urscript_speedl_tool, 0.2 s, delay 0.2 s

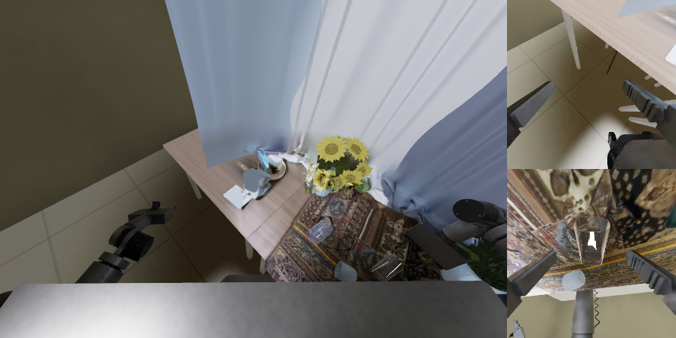R 615 742 189, -28 95 -14, 46 1 -89, 78. L -426 757 410, 0 70 72, 100 -2 3, 78. Base. Camera 870, 0 75 66, 100 0 0

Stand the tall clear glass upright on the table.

speedl(in_tool([-0.010, 0.004, 0.138, 0.00, 0.00, 0.03]), a=5) # right
rq_move(1) # right
speedl(in_tool([0.000, 0.000, 0.000, 0.00, 0.00, 0.00]), a=5) # left
rq_move(2) # left
set_base([0.000, 0.000, 0.00])
